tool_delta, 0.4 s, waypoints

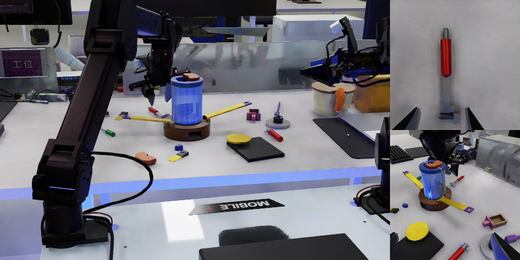R 265 248 1082, -88 19 44, 45 0 89, 86. L -95 383 1266, -10 88 46, 88 -14 46, 41. Camera 437, 0 35 94, 100 -1 0

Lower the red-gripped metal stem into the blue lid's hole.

R500500500500500500501 L501501509500499500484
